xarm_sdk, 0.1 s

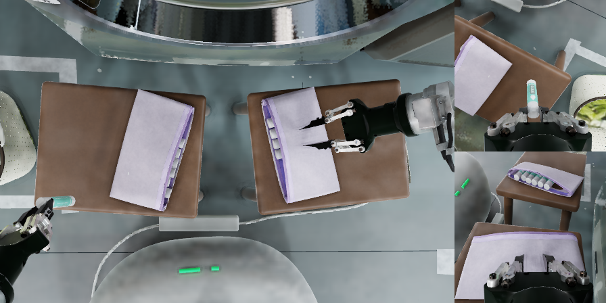R 459 -196 288, -17 68 -71, 97 25 0, 30. L 349 254 370, 39 0 -92, -37 92 -16, 18. Camera 452 -2 956, -3 -6 -100, 0 -100 6
right.set_servo_cartesian([458.6, -196.4, 288.0, 179.8, -44.8, 104.6])
right.set_gripper_position(266)
left.set_servo_cartesian([348.8, 254.4, 370.3, -170.4, 21.2, -154.4])
left.set_gripper_position(159)

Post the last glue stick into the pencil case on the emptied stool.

right.set_servo_cartesian([458.6, -196.5, 288.0, 179.8, -44.8, 104.5])
right.set_gripper_position(262)
left.set_servo_cartesian([356.3, 224.5, 385.0, -166.3, 15.4, -147.7])
left.set_gripper_position(0)
